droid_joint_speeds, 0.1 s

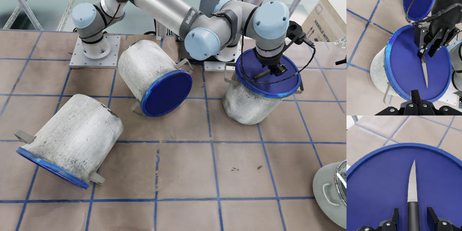R joints 137 -48 52 -103 -57 -70, 363 412 279, -29 49 -82, 86 50 -1, 40. L joints -46 -109 -58 -138 81 113, 450 554 401, -31 -51 -80, -83 -26 49, 1. Camera 867 4 795, -49 6 -87, 2 100 6

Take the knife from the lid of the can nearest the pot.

[0.00, 0.00, 0.01, -0.01, 0.00, 0.00, 0.55, 0.00, 0.00, 0.00, 0.00, 0.00, 0.00, 1.00]
